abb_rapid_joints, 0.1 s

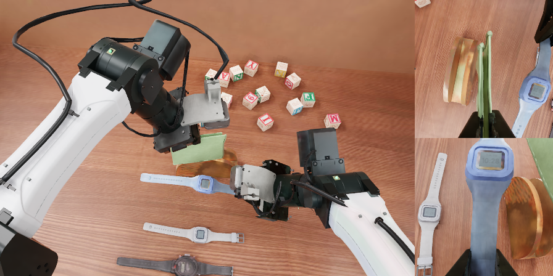R joints 12 86 55 -33 -40 -73, 304 -72 150, 19 70 -69, 97 -2 25, 16. L joints -24 111 112 -75 20 50, 362 29 239, 11 -43 -90, -97 -24 -1, 5. Camera 40 -17 805, 50 3 -87, 10 -99 2
T_ROB_R: MoveAbsJ [11.8,86.4,55.4,-32.8,-40.5,-73.2], vmax, fine, tool0;
T_ROB_R: g_MoveTo 15.7;
T_ROB_L: MoveAbsJ [-23.9,110.5,111.5,-74.8,20.0,49.9], vmax, fine, tool0;
T_ROB_L: g_MoveTo 5.4;

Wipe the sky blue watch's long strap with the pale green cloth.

T_ROB_R: g_MoveTo 0.0;
T_ROB_L: MoveAbsJ [-21.6,100.9,105.4,-73.3,25.5,37.8], vmax, fine, tool0;
T_ROB_L: g_MoveTo 0.0;
